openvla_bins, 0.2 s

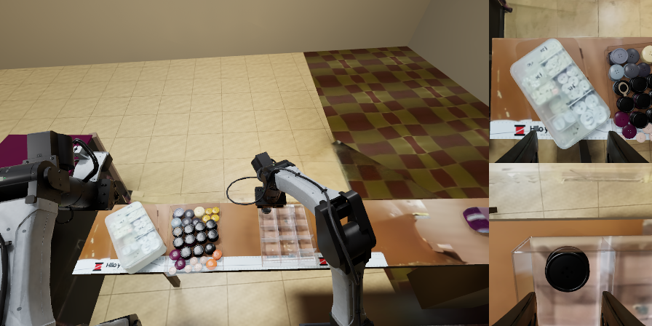R 85 152 870, -2 51 86, 100 -1 3, 42. L -343 86 594, -4 23 97, 100 0 4, 43. Camera 815, 1 -65 -76

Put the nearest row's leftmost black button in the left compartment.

112 130 116 133 117 118 110 128 128 128 128 128 128 110
